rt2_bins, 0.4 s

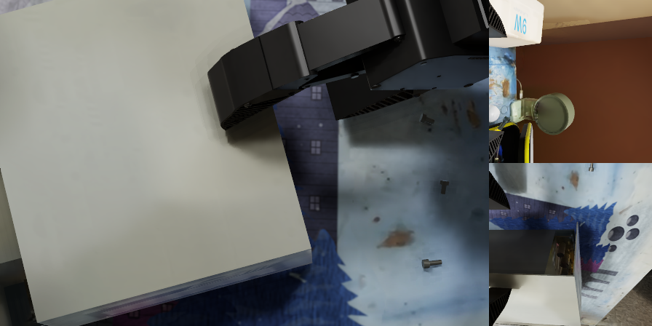R 326 -13 53, -13 70 -70, -14 69 71, 84. L 471 223 213, 95 -16 -28, -17 -99 0, 94. Camera 152 -18 854, 18 3 -98, -8 -100 -4

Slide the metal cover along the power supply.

0 128 128 138 144 132 130 59 128 128 128 128 128 128 0
